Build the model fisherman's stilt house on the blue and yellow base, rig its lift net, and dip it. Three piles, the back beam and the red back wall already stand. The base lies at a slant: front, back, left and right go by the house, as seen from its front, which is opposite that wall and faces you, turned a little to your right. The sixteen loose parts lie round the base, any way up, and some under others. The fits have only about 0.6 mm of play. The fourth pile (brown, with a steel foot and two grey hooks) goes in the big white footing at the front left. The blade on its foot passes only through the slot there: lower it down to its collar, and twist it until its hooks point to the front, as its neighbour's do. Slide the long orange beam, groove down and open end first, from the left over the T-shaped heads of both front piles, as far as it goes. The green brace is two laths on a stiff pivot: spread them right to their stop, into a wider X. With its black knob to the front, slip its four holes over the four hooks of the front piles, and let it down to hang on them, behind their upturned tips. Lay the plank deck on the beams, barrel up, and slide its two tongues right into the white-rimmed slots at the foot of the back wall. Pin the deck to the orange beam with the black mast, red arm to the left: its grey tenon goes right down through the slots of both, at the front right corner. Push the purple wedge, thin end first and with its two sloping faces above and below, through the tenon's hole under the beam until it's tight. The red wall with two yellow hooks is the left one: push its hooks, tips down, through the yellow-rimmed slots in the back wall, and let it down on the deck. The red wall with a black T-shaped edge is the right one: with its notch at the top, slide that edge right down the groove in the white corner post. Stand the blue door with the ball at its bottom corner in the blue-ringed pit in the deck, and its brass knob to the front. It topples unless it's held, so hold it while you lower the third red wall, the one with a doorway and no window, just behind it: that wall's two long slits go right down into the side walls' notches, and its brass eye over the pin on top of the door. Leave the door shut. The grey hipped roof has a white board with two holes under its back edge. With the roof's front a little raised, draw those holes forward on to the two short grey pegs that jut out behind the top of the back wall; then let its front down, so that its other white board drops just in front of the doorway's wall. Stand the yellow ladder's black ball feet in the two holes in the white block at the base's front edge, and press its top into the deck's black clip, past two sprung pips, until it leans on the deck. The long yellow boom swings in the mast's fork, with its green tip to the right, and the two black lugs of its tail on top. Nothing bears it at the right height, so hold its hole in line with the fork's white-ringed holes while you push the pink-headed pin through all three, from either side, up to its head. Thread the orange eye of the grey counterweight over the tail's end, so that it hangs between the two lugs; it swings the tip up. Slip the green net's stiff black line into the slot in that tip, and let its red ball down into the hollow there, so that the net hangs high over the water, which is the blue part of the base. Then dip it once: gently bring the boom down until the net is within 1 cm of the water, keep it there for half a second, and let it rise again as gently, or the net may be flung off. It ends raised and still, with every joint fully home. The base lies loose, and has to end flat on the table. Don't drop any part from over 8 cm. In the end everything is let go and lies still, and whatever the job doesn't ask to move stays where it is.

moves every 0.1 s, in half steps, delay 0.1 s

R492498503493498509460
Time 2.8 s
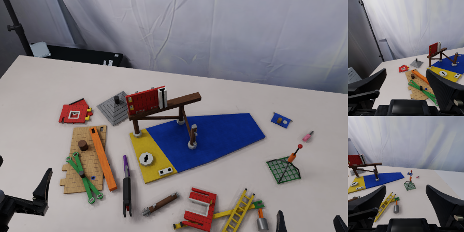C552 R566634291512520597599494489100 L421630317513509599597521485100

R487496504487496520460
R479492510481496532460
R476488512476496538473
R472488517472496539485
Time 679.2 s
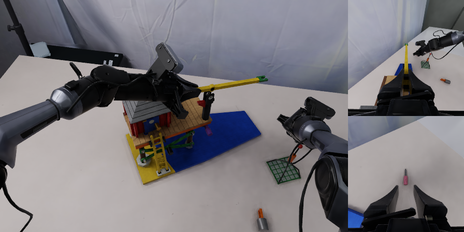C552 R603674363548579537567494426036 L516619360583543535539500408009

R507504507
R507502507
R507502505
R505502505
R505500505
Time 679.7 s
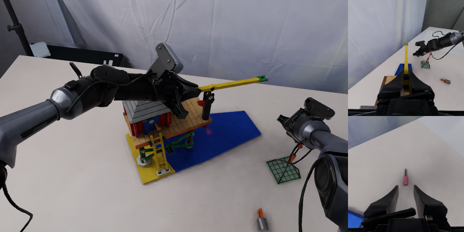C552 R604675363548580537567494426036 L516619360583543535539500408009

R503500504
hold
hold
hold
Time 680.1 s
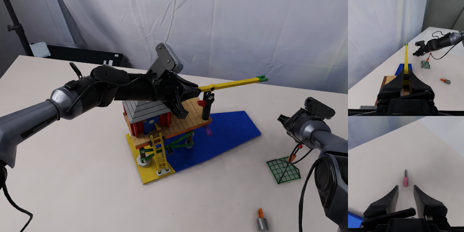C552 R604675364548579538567494426036 L516619360583543535539500408009

hold
R507510505
R512518510
R514522512500502502500
R510516509
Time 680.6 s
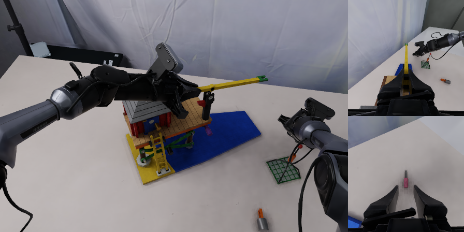C552 R605677365548579537567494426036 L516619360583543535539500408009

R507512507
R507510507
R508512509
R510512509
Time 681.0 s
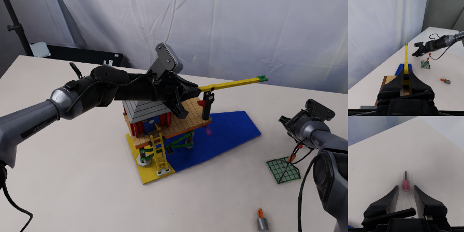C552 R607679366548580537567495426036 L516619360583543535539500408009

R508512509
R507510507
R505506503
hold
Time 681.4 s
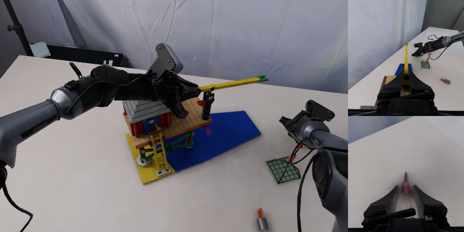C552 R608681367548580537567495426036 L516619360583543535539500408009

hold
hold
hold
R500498500500500500464
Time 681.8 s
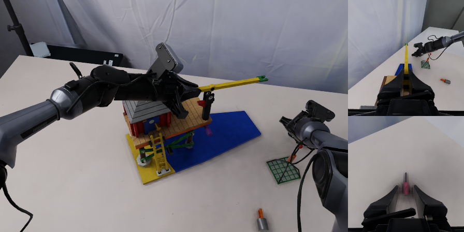C552 R608682367548580537567495426036 L516619360583543535539500408009

R498498500500500500464
R500498500500500500479
R500498500500500500489
R500500500500500500489
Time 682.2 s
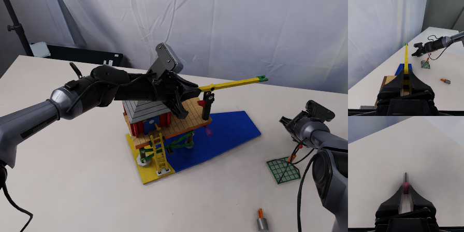C552 R608682367548580537567495426012 L516619360583543535539500408009

R500500500500500500490
R500498500
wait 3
R498470500
R498440498
R484408490499496506490
R474390480498494511490
R450394466493482519490
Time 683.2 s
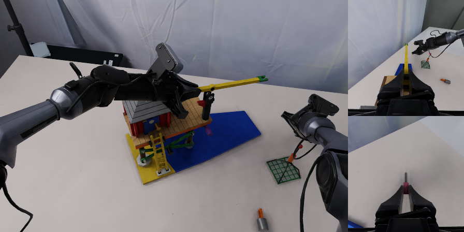C552 R607673367546580538568496427012 L516619360583543535539500408009

R428406455490472526490
R417430455488466526490
R414454458490464526490
R425472464491470522490
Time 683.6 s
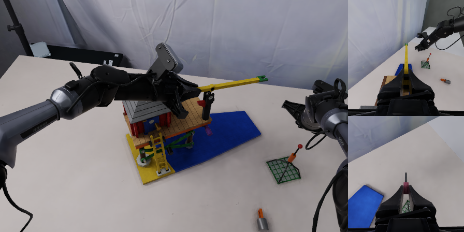C552 R596657362530587541577503437012 L516619360583543535539500408009

R423476464493468519490
R421474464495468521490
R430478471495472517490
R424478472497470519490
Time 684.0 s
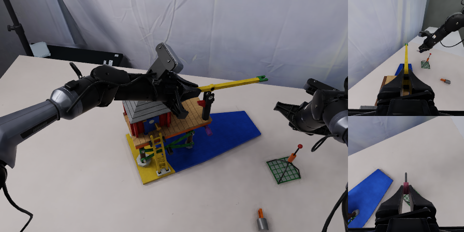C552 R585652357513590542586511450012 L516619360583543535539500408009

R420478469499466520490
R431482473501470518490
R425480474503470520490
R418478471504468522490
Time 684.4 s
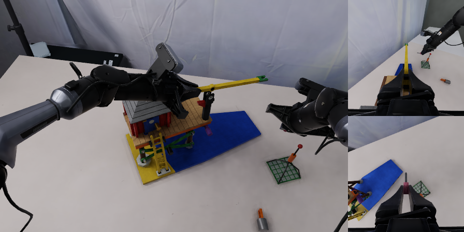C552 R575648353497590543591519464012 L516619360583543535539500408009

R429482475503472518490
R425480474505470519490
R418476473508468521490
R429480475507472519490
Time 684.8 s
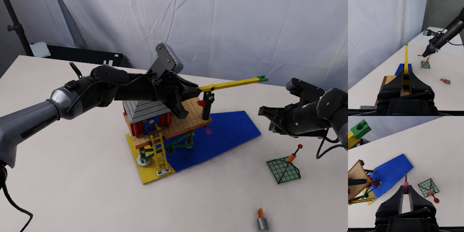C552 R565644350482588544593529479012 L516619360583543535539500408009

R425476476510470521490
R418474473510468523490
R431478477509474519490
R425474478512474522490
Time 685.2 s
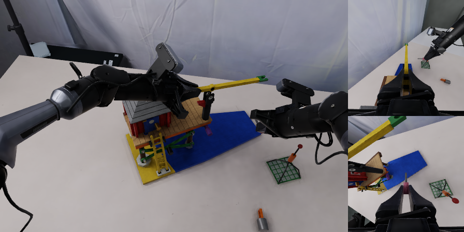C552 R556641348468583545592539493012 L516619360583543535539500408009

R419468477514472526490
R434474481512478522490
R430468481514478524490
R428464484517478528490
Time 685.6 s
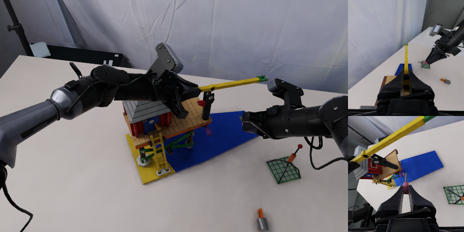C552 R545636345452575546586550510012 L516619360583543535539500408009

R441472486514480524490
R442470493514484524490
R445472499514486524490
R447474501514488522490
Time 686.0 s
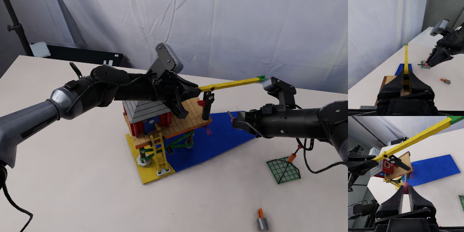C552 R537631345440564548578558521012 L516619360583543535539500408009

R457482507509490517490
R465492512502492514490
R472498513500494510490
R476496514501496508490
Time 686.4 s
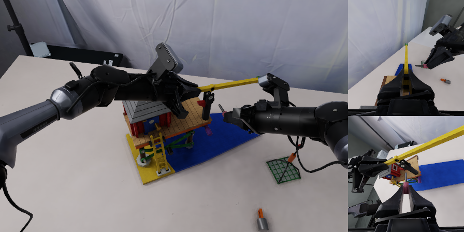C552 R532628347434557549573562527012 L516619360583543535539500408009

R478494514501496506490
R480494515501496506490
R484494513
R485498507
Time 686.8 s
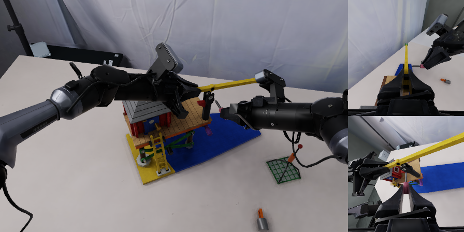C552 R530627350432555548572564528012 L516619360583543535539500408009

R488500500498498502490
R488502500
R490502500
R490504502
